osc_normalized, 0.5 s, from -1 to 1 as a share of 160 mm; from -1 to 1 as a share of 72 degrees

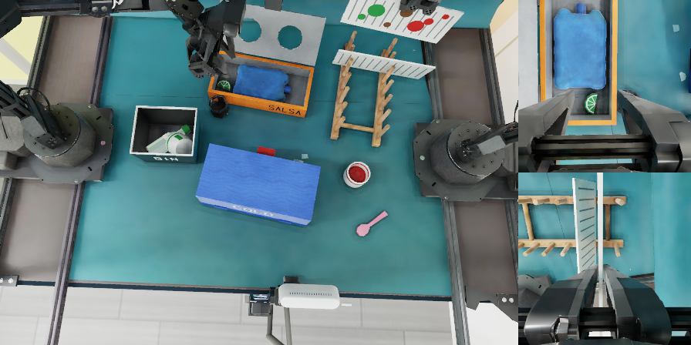R 259 -272 234, 0 15 -99, 99 -15 -2, 4. L 167 83 131, -10 -50 -86, -99 15 3, 45. Camera -277 6 836, 27 0 -96, 4 -100 1

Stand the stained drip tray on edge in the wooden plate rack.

[0.019, -0.012, -0.419, 0.000, -0.003, 0.006, 1.00, 0.108, 0.149, -0.201, 0.318, -0.038, 0.002, -0.42]
